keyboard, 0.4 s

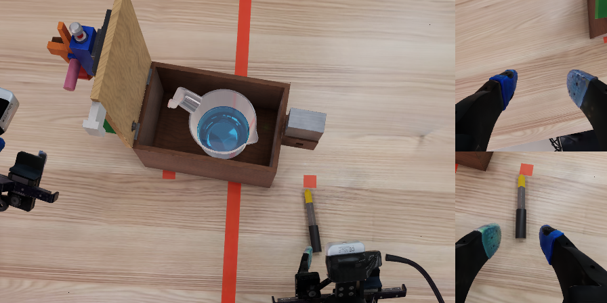R 134 762 49, -6 68 73, 100 0 8, 37. L -251 638 157, 13 87 47, 95 4 -32, 48. Camera 819, 0 97 24, 100 0 0

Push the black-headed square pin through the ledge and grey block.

R> d1 f7 s10 i1 q1
